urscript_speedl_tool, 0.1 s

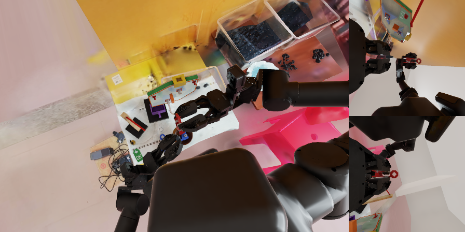R 21 513 125, -90 0 -44, -42 28 86, 21. L 13 641 82, 67 -41 62, 49 -39 -78, 12. Camera 900, 1 96 27, 100 -1 0

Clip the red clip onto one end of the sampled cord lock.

speedl(in_tool([-0.047, -0.001, 0.000, 0.00, 0.00, 0.00]), a=5) # right
rq_move(255) # right
speedl(in_tool([-0.011, 0.027, 0.035, -0.39, 0.09, 0.11]), a=5) # left
rq_move(255) # left
